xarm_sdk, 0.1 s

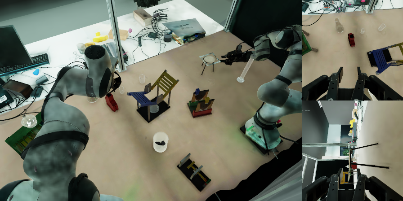R 563 -700 131, 46 88 -7, -4 -6 -100, 39. L 457 264 410, 28 -9 -96, -9 -99 7, 40. Camera -189 381 1154, 52 -29 -80, -49 -87 0
right.set_servo_cartesian([563.1, -700.1, 131.3, -94.3, 0.4, -27.8])
right.set_gripper_position(379)
left.set_servo_cartesian([457.3, 263.9, 409.7, 176.0, -16.5, -4.3])
left.set_gripper_position(387)

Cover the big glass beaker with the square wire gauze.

right.set_servo_cartesian([571.5, -705.7, 125.4, -89.7, 0.2, -26.8])
right.set_gripper_position(381)
left.set_servo_cartesian([457.1, 264.0, 409.9, 175.9, -16.4, -4.3])
left.set_gripper_position(385)
